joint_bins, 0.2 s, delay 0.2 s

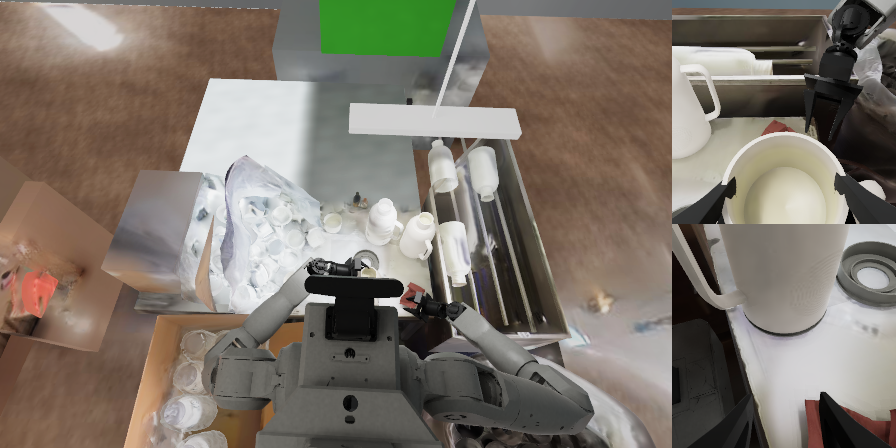R joints 13 -62 35 97 -24 10 32, 339 -260 116, 29 77 -58, 94 -35 0, 41. L joints 5 28 -37 -105 9 15 50, 402 -89 277, 2 -94 -35, -100 -2 1, 55. Camera -47 21 1521, 47 2 -88, 3 -100 0

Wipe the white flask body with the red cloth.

128 128 128 128 128 128 128 120 128 128 128 129 128 127 128 41
